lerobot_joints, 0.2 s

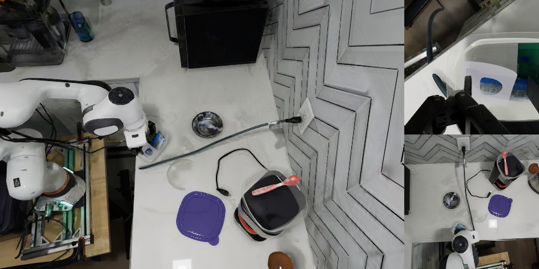R joints 6 -25 0 -153 -1 129 50, 385 39 59, 0 0 -100, 70 72 -1, 61. Camera 528 -435 1006, 8 45 -89, 98 -21 -1
{"j1.pos": 5.7, "j2.pos": -25.4, "j3.pos": 0.0, "j4.pos": -152.8, "j5.pos": -1.0, "j6.pos": 129.4, "j7.pos": 50.2, "grip.pos": 69}

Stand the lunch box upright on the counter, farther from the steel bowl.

{"j1.pos": 5.2, "j2.pos": -32.2, "j3.pos": -1.6, "j4.pos": -152.6, "j5.pos": 0.5, "j6.pos": 124.9, "j7.pos": 47.9, "grip.pos": 59}
